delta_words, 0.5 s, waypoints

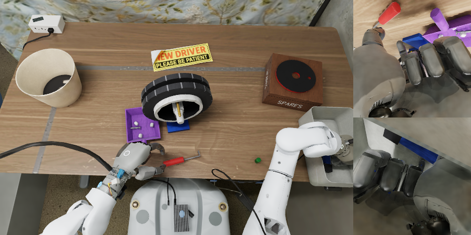R 545 804 235, 1 100 6, -97 0 23, 40, tips -39 -149 235, -36 -200 236, -9 -152 134, 12 -153 130, 32 -156 123. L -49 742 180, 50 86 10, -9 -6 99, 30, tips -54 149 227, -54 189 229, -23 155 128, -2 156 126, 18 165 120. Camera 823, 0 91 41, 100 0 0

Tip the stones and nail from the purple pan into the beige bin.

R down 2 near 1 tipaway 0 close 40t506490497i504513497 L left 18 up 18 away 16 tipaway 8 cw 17 tipleft 11 open 2t500501500i500499500
